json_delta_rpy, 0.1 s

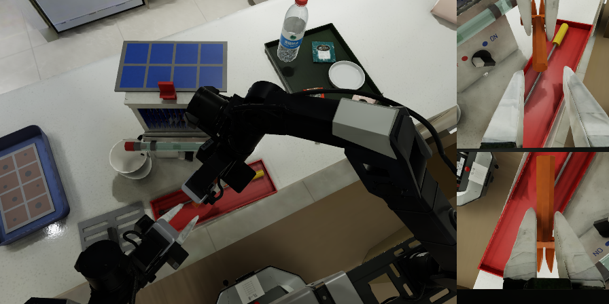R 335 12 136, -6 43 -90, 90 41 13, 15. L 297 84 149, 44 -83 -35, -90 -42 -13, 32. Camera 174 48 717, 34 -16 -93, -42 -91 0

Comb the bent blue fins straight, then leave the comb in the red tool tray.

{"right": {"grip": 0.00}, "left": {"position": {"x": 4.0, "y": -6.7, "z": -4.4}, "rotation": {"roll": 0.6, "pitch": 0.1, "yaw": -0.4}, "grip": 0.32}}
